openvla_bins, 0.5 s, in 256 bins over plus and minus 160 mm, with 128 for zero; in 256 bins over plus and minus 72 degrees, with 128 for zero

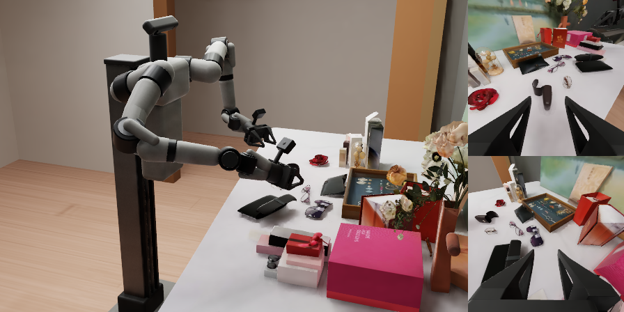R 187 71 1665, 72 22 66, 60 27 -75, 41. L 137 -50 2186, 58 52 -62, -79 20 -57, 57. Base. Camera 818, 0 -94 -34

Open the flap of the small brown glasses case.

128 128 128 128 128 128 117 127 116 126 128 128 128 165 128 128 128
